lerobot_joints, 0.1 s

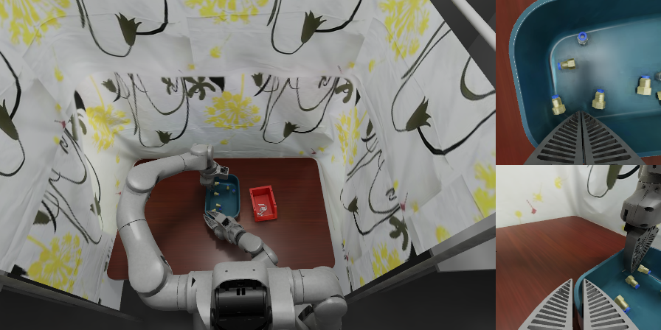R joints -93 -11 -37 -135 -19 -45 18, 402 145 62, 63 62 -46, 73 -68 9, 12. L joints -26 28 121 -82 -32 36 -53, 568 132 22, 6 -1 -100, -99 16 -6, 0. Camera -135 -3 1289, 55 -4 -83, -5 -100 1
{"right_j1.pos": -92.8, "right_j2.pos": -11.2, "right_j3.pos": -36.6, "right_j4.pos": -134.8, "right_j5.pos": -19.4, "right_j6.pos": -45.2, "right_j7.pos": 18.1, "right_grip.pos": 10, "left_j1.pos": -26.4, "left_j2.pos": 27.6, "left_j3.pos": 120.9, "left_j4.pos": -82.4, "left_j5.pos": -32.1, "left_j6.pos": 36.5, "left_j7.pos": -52.8, "left_grip.pos": 0}

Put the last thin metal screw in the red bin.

{"right_j1.pos": -92.8, "right_j2.pos": -11.2, "right_j3.pos": -36.6, "right_j4.pos": -134.8, "right_j5.pos": -19.4, "right_j6.pos": -45.2, "right_j7.pos": 18.1, "right_grip.pos": 7, "left_j1.pos": -25.9, "left_j2.pos": 27.4, "left_j3.pos": 121.0, "left_j4.pos": -81.9, "left_j5.pos": -31.9, "left_j6.pos": 36.1, "left_j7.pos": -52.5, "left_grip.pos": 0}
